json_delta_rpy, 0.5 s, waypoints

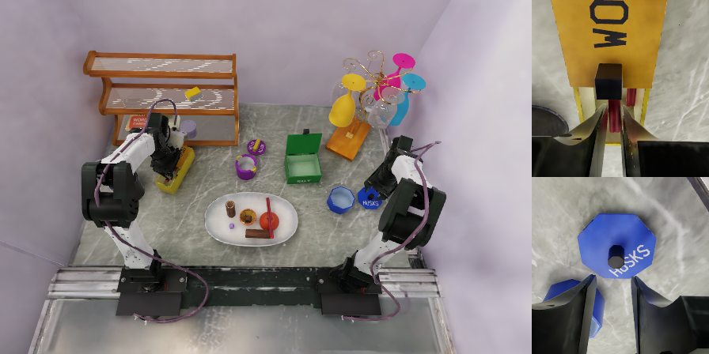R 298 -427 57, 17 -18 -97, -72 -69 0, 33. L 353 301 57, 23 -7 -97, -30 -95 0, 11. Camera -156 5 976, 48 -4 -87, 0 -100 5

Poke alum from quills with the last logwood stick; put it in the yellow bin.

{"right": {"position": {"x": -0.1, "y": 0.1, "z": 0.0}, "rotation": {"roll": 0.1, "pitch": 0.1, "yaw": 0.1}}, "left": {"position": {"x": -6.8, "y": 0.3, "z": 10.9}, "rotation": {"roll": 0.0, "pitch": 1.2, "yaw": 0.0}, "grip": 0.29}}
